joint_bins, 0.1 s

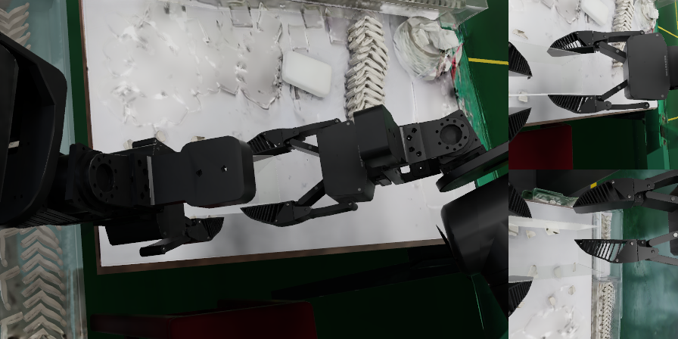R joints 50 -73 -42 -118 -30 6 75, 307 -308 85, 0 70 -72, 100 0 0, 55. L joints -65 11 -71 -118 71 65 12, 281 -246 113, 6 -76 -64, -100 -1 -9, 32. Camera 156 -3 697, 24 -45 -86, -13 -89 43

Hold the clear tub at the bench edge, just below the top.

128 128 128 128 128 128 128 40 128 127 127 129 128 128 128 81
